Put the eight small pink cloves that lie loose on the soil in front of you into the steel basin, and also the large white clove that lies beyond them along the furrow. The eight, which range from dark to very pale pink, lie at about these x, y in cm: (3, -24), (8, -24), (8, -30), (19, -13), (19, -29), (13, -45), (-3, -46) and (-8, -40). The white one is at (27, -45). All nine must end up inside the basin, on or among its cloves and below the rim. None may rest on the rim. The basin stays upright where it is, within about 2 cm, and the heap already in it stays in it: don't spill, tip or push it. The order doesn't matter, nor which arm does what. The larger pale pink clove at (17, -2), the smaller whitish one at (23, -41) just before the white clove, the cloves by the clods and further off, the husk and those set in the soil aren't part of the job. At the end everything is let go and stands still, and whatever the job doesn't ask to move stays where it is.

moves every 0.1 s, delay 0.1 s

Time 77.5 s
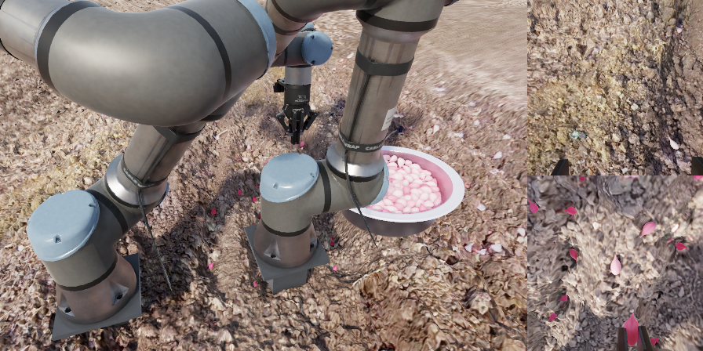C538 R530636468496597476595511529011 L370557441486588545595499531088

R601491447496512514490
R595498442496512513490
R582507441496511512490
R570515442497510511490
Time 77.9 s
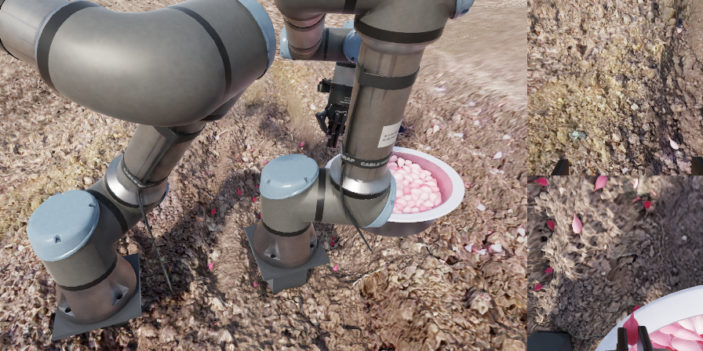C538 R554634456483595474596522519011 L370557441486588545595499531088

R554522450497508510490
R541527458498507508490
R527525470498505506514
R517523479499504505512
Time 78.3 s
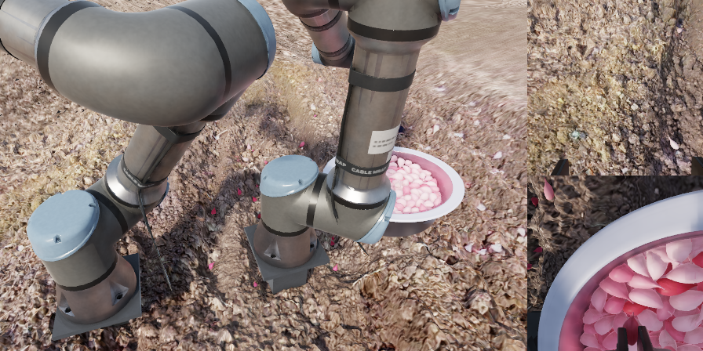C538 R567639445474593473595530512011 L370557441486588545595499531088

R509516487499502503512
R505511493500501502512
R502506496500501501511
R501504498
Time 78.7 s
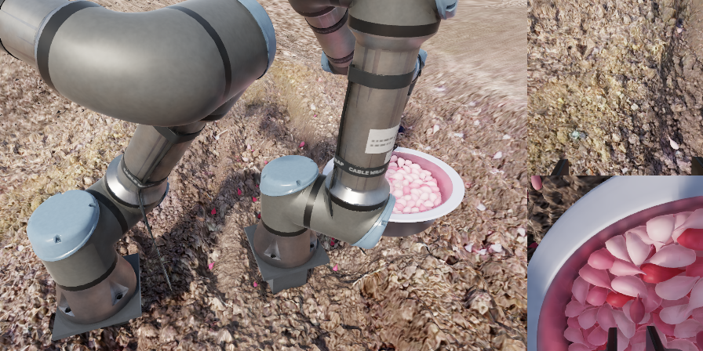C538 R569643442472592473594532510023 L370557441486588545595499531088

R501502498
R501502499
hold
hold
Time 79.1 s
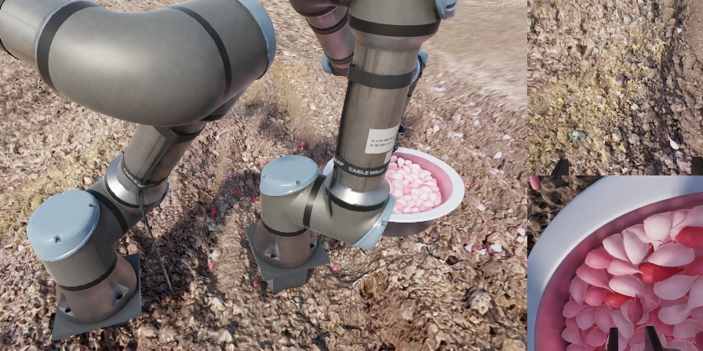C538 R569643442471592473594532510023 L370557441486588545595499531088

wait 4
R497494504
R495488507500499499500
R483481523500497497500
R473474538501496496500
